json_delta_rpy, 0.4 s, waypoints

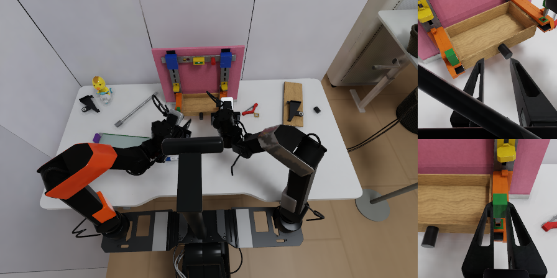R 378 -105 136, 97 0 -25, 0 -100 0, 12. L 307 38 157, 86 -43 -29, -47 -88 -10, 27. Camera -147 -32 806, 49 -1 -87, -5 -100 -1

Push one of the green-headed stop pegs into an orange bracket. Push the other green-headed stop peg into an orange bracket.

{"right": {"position": {"x": 1.6, "y": -0.7, "z": -7.0}, "rotation": {"roll": -0.2, "pitch": 0.2, "yaw": -0.2}, "grip": 0.00}, "left": {"grip": 0.27}}
